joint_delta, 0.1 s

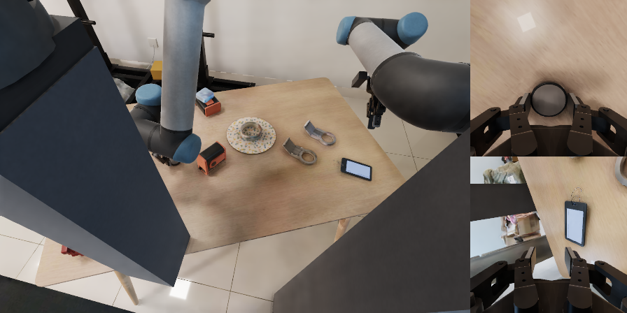R joints 4 -231 40 -133 91 278, 523 -342 154, -80 -4 -59, 59 -10 -80, 38. L joints -190 23 95 -208 -90 -78, 328 328 24, 0 0 -100, 93 -38 1, 46. Camera -120 -1 716, 58 13 -80, 21 -98 0

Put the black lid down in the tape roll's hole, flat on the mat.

R500501497501500500500 L500492512496500500460
